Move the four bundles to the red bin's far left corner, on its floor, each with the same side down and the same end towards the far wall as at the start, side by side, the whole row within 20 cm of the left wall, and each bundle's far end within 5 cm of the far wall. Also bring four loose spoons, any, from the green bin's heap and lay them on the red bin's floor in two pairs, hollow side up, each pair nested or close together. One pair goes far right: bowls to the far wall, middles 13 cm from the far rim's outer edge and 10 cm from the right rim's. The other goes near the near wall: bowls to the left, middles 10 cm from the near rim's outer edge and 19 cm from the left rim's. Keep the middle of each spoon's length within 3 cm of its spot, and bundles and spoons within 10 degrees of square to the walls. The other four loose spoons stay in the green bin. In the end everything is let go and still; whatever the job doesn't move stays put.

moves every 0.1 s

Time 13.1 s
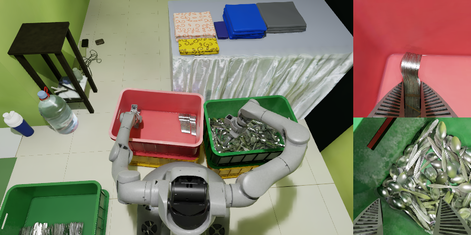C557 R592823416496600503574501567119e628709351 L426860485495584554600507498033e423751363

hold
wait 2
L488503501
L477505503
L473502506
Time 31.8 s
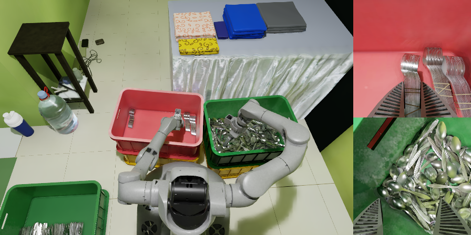C557 R592823416496600503574501567119e628709351 L507859474506585553599500489033e454763364

hold
hold
L487500500
L475501500
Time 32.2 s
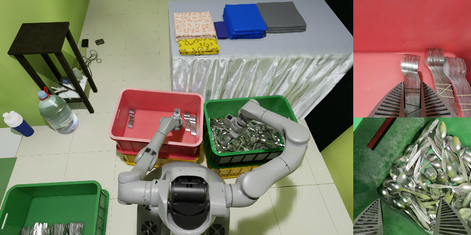C557 R592823416496600503574501567119e628709351 L504858475506584553599500489033e452763363

L461503499
L456503499500499500490
L451503500
L451504500
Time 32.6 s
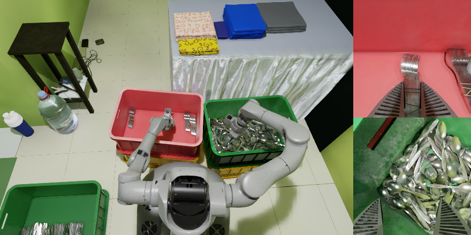C557 R592823416496600503574501567119e628709351 L487858476506584554599499490033e442764360

L449503500500499501490
L448502500
L449503500500498501490
L449502501
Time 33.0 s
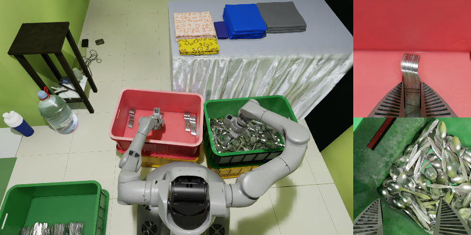C557 R592823416496600503574501567119e628709351 L468859477505584555600500491033e432763358

L449502501
L448501502500498501490
L447500503
L450499503
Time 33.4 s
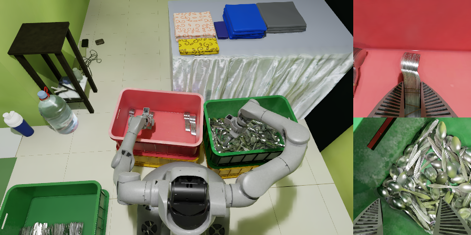C557 R592823416496600503574501567119e628709351 L450860478504584554600499493033e424759357

L455499503
L461499503e491493499
L477499503e496498499
L493501501
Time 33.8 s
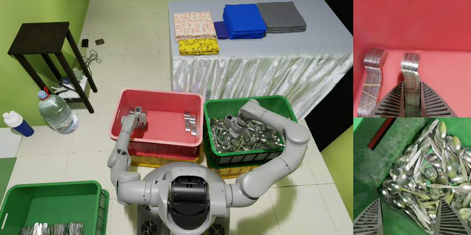C557 R592823416496600503574501567119e628709351 L437859480503584555600501493033e420756357

hold
hold
hold
L490504502
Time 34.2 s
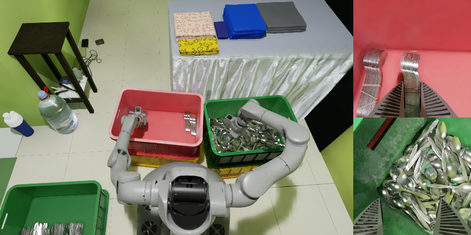C557 R592823416496600503574501567119e628709351 L437860480504584555600500493033e420756358

L480508505
L474507506
L473505505
L478503504
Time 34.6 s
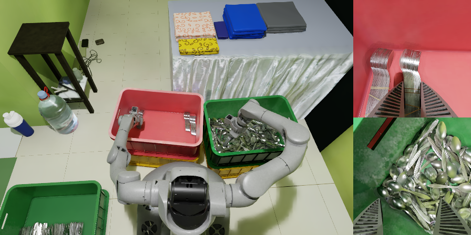C557 R592823416496600503574501567119e628709351 L431862482504584555600500493033e420753361

L481502503
L485501502
L487501501
L491501499
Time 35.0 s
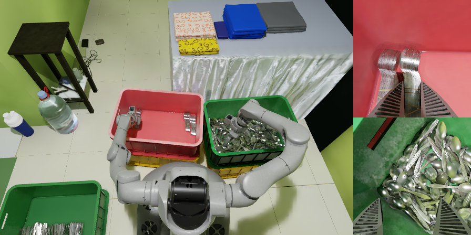C557 R592823416496600503574501567119e628709351 L426863484504584555600500493033e421750363

L494501499
L496501498
L497501498
L497501498
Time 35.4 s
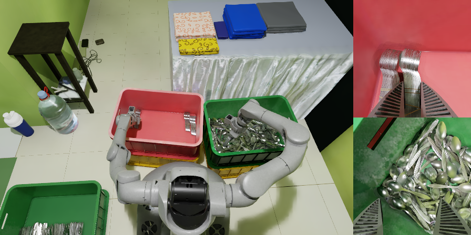C557 R592823416496600503574501567119e628709351 L425863483504583555600500493033e421750363

L497501499
L497501499
L498501499500499500514
L499501499500499500506
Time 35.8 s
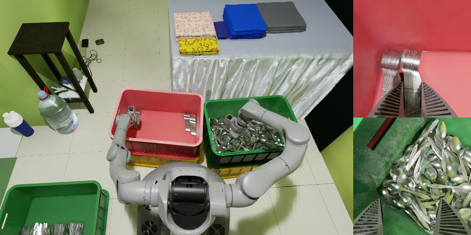C557 R592823416496600503574501567119e628709351 L425863484503583555600500494037e420750363

hold
L501501499
hold
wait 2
L503484490
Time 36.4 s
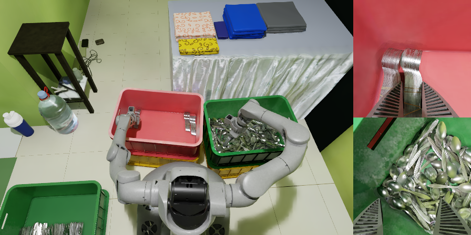C557 R592823416496600503574501567119e628709351 L425861483503583555600500494038e420751362

L505468481
L527479473496501501513
L553496472493502501513
L574502476492502500520
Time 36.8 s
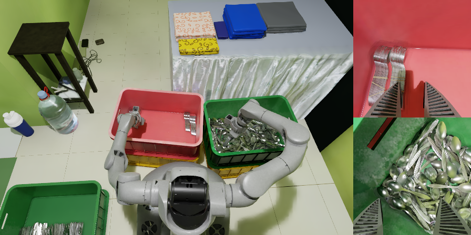C557 R592823416496600503574501567119e628709351 L437854474502586550600501495052e418757354

L576502479493502500515
L579502480493502499520
L578502480493502498515
L580501480493502498520
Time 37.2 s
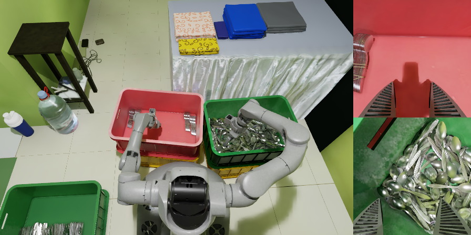C557 R592823416496600503574501567119e628709351 L465855464501591541600502493078e434765357

L580499481494502499514
L581499480493502499520
L580500480493501499515e549498512
L577499481493501499521
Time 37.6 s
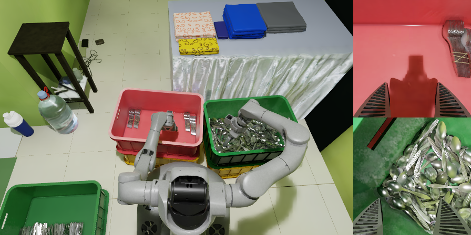C557 R592823416496600503574501567119e628709351 L493856454501595532600502492104e453766360

L579498481493501498515
L563506487496501499511
L547514493498501499505
L526519498
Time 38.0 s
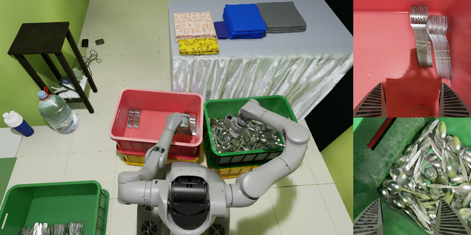C557 R592823416496600503574501567119e628709351 L516860447502597525600500490117e466762364

L515518502
L505514505
L501509507
L499503511
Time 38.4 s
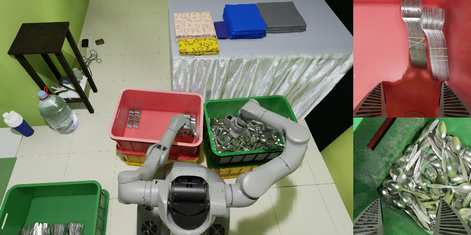C557 R592823416496600503574501567119e628709351 L519866448503597525600500490117e468757367

L498500514
L498498516
L499497516
L499497516
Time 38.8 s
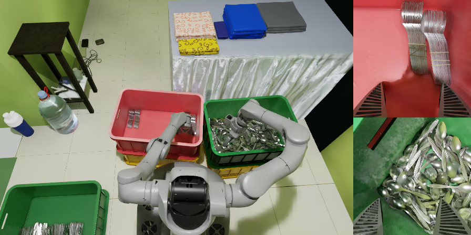C557 R592823416496600503574501567119e628709351 L520866452503597525600499490118e469750373

L499497516
L500500500500500500500
L500500500500500500500
L500503499
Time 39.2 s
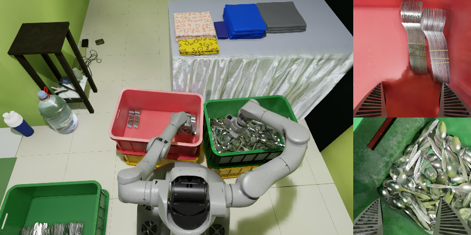C557 R592823416496600503574501567119e628709351 L520866451503597524600499490118e470748373

hold
L501499503
L501499502
L500499503
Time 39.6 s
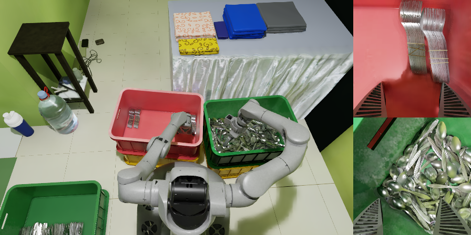C557 R592823416496600503574501567119e628709351 L520866451504597524600499490118e470748374

hold
hold
hold
hold
L500498500
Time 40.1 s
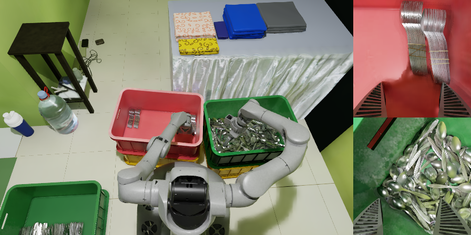C557 R592823416496600503574501567119e628709351 L520866452503597525600499490118e470747374

L500497500
L500499501
L499501504
L500498509
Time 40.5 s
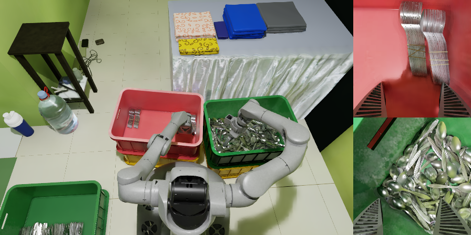C557 R592823416496600503574501567119e628709351 L520866453504597524599499490118e471743376

L499496511
L499497510502500499500
L499499505
L498500502
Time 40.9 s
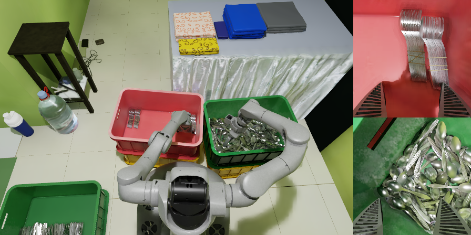C557 R592823416496600503574501567119e628709351 L521865456505596526599498490118e472738378

L498500501
L498500501
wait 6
L500497499502500501500
L500495499503499501500
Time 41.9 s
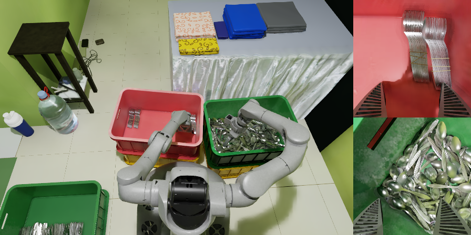C557 R592823416496600503574501567119e628709351 L520864457503596527600499490118e472741376

L503491498506499501500
L500494491506500501500e484566461
L501493498508499500476e490544469
L503490511511499499476
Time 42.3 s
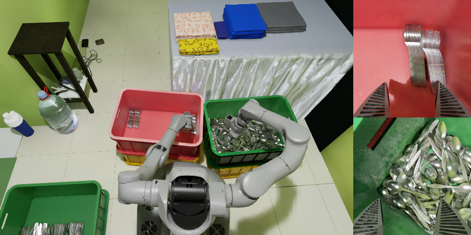C557 R592823416496600503574501567119e628709351 L521859459502592539600501492097e467759366

L503491521512498499468
L502494524512498500479
L503500525512498500467
L503505525512497499478
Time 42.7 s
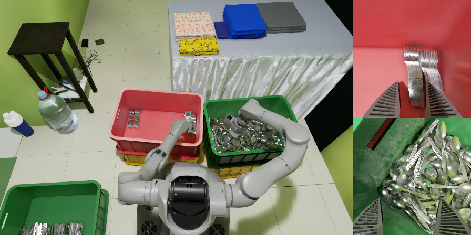C557 R592823416496600503574501567119e628709351 L522857470502584555600501494049e466763362

L501506513506498499492
L500504502
hold
hold
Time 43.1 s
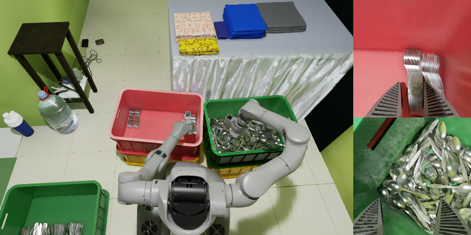C557 R592823416496600503574501567119e628709351 L522858472502582557600501496045e467764362

hold
L501502500
L501504500
L502505500
L504505500
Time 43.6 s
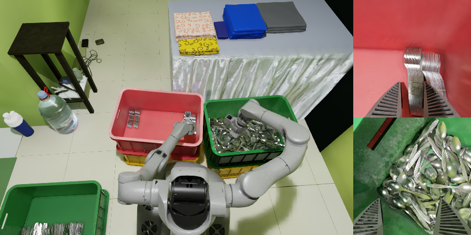C557 R592823416496600503574501567119e628709351 L522860472502582557600501496045e467763362

L503505500
L502504500
L502504500
L502504499
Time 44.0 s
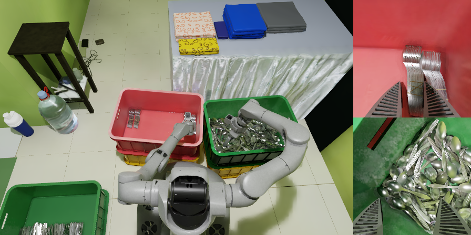C557 R592823416496600503574501567119e628709351 L523862472502582557600501496045e468762363

L502502499e496498503
L502501499e496498503
L494501502
L495502500
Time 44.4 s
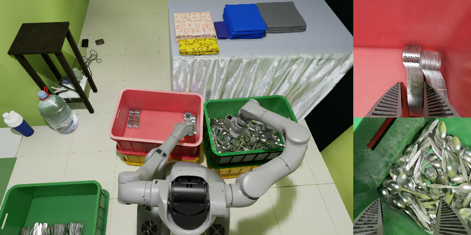C557 R592823416496600503574501567119e628709351 L523862472502582557600501495045e467762364

L494502500
L492502499
L490502498
L489503498
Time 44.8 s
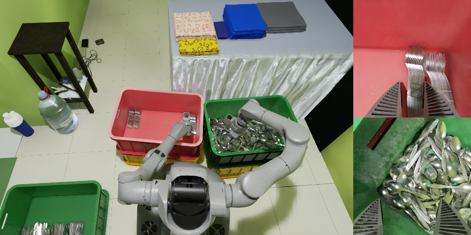C557 R592823416496600503574501567119e628709351 L520862473502581558600501495046e465763363

L493503497
L497503497
L499503497
L499503497
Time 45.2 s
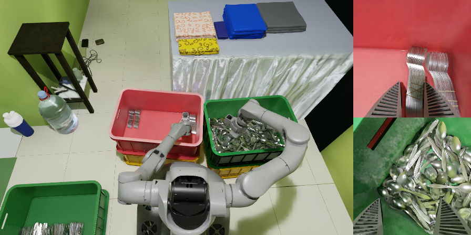C557 R592823416496600503574501567119e628709351 L519862473502582558600501495046e464763363

L499502497
L499502497
L499502498
L500501498
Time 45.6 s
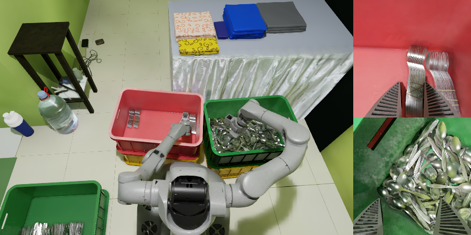C557 R592823416496600503574501567119e628709351 L518862472502582557600501496046e464763363

hold
hold
hold
hold
L503500503500501500500
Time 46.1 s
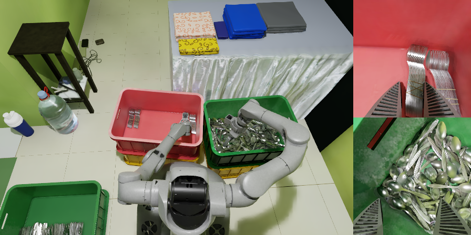C557 R592823416496600503574501567119e628709351 L518863472502582557600501496046e464763363

L506500505
L506498511501503500500
L506496517501505499500
L502496519501506500500
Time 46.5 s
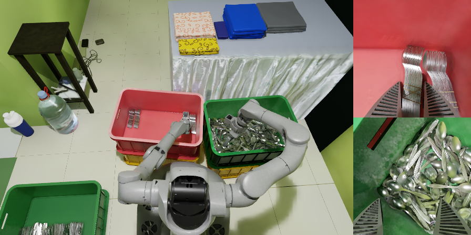C557 R592823416496600503574501567119e628709351 L520864475505583556600500490046e466758367

L501495519502506501500
L501497514502503500500
L501499510
L502499506e508487507
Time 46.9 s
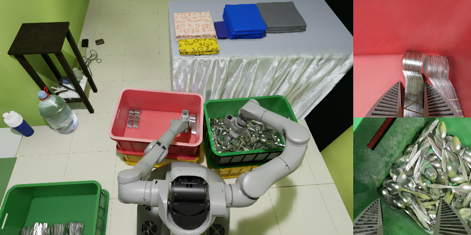C557 R592823416496600503574501567119e628709351 L521865478508582556599500487046e468752371

L502497504e504492504
L497496505
L498497505
L501497504501500500477
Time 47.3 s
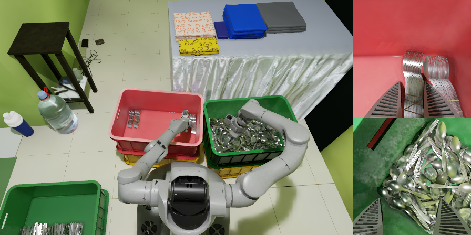C557 R592823416496600503574501567119e628709351 L520865479507582557599500487041e468750373

L502497503500501500477
L501498502500500500489
L501498502501500500489e500503498
L501498502501500500489e500504497
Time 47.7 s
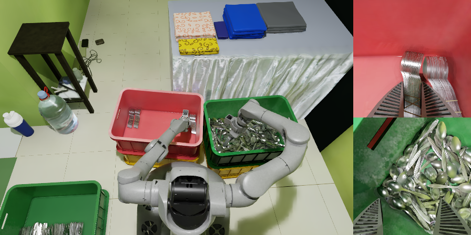C557 R592823416496600503574501567119e628709351 L520864479508582556599500487035e469750373

L501499501
L501499501
L500499502
L501498502
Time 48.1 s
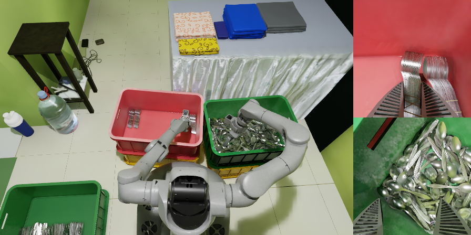C557 R592823416496600503574501567119e628709351 L520865479507582556599500486035e468750372

L501498501
L496494500
L492490499
L487490497
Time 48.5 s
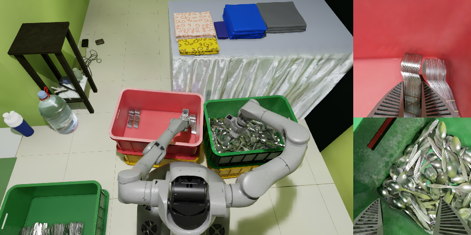C557 R592823416496600503574501567119e628709351 L520861479508582557599500486035e465754370

L485492496
L490497496
L495502497
L498502497
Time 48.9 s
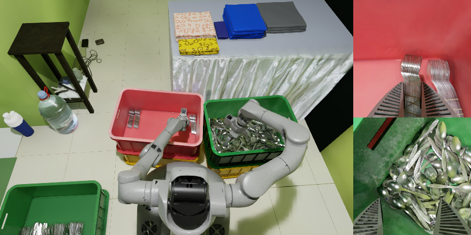C557 R592823416496600503574501567119e628709351 L517859479508582557599500486035e461757369

L498502498
L498502498
L498502498
L498502499
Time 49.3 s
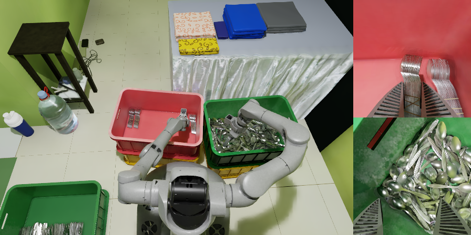C557 R592823416496600503574501567119e628709351 L517859478508582557599500486035e460757368

L499501499
hold
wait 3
L485500498
L470500497
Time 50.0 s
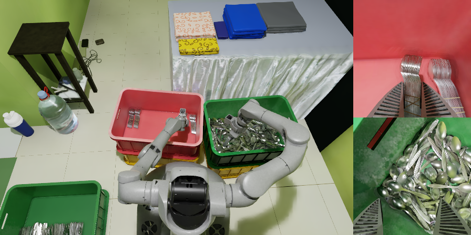C557 R592823416496600503574501567119e628709351 L514859478508582557599500486035e457759367

L454503497
L448503498500498500490
L444502500
L444503501499498501490
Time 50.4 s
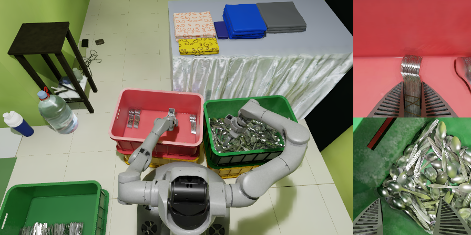C557 R592823416496600503574501567119e628709351 L493859479506582557599500488035e444762363

L443503502499497501490
L445501502
L444501502500498500490
L443501502e476498491
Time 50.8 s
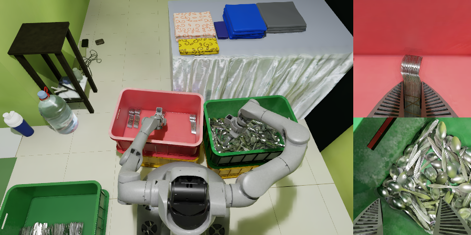C557 R592823416496600503574501567119e628709351 L471860481505582557600500491035e433761361

L444501502500498500490e479497492
L447502500500497500490
L452503501
L457501503
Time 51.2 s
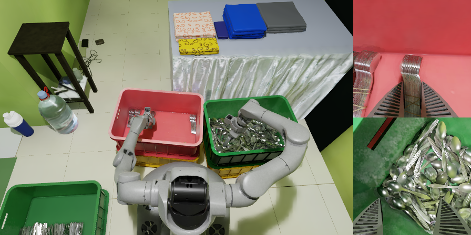C557 R592823416496600503574501567119e628709351 L452861482504582557600500494035e426759359

L476499504
L490498503
L500498502
L500498502
L501499502
L501499502
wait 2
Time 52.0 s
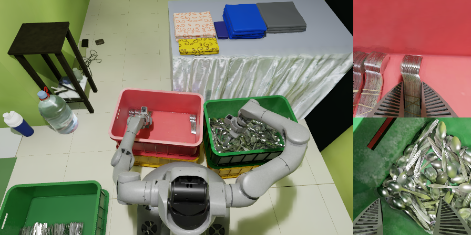C557 R592823416496600503574501567119e628709351 L447860483503582557600500494035e424758359

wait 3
L492503501
L483505502
L477505502500501501490
L476506501
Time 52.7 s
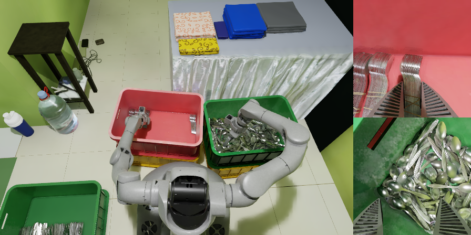C557 R592823416496600503574501567119e628709351 L443862484504582558600500493035e423755360

L480505501
L484504500
L489503500
L490502499
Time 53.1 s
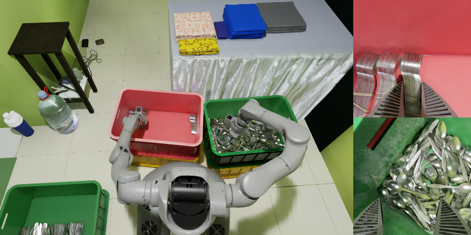C557 R592823416496600503574501567119e628709351 L438863485504582558600500493035e423754361

L490502499
L490502499
L493502498
L496502498
